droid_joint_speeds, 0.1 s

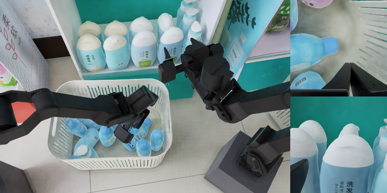R joints -8 82 15 60 23 1, 324 -213 337, 96 26 -11, 27 -96 4, 82. L joints -8 138 84 -8 -7 -112, 210 -96 112, 29 -40 -87, 63 -61 49, 0. Camera -112 -63 887, 46 -5 -89, -11 -99 0

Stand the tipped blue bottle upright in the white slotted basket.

[-0.03, -1.97, 0.68, -3.59, -0.13, 0.44, 0.04, 0.00, 0.00, 0.00, 0.00, 0.00, 0.00, 1.00]
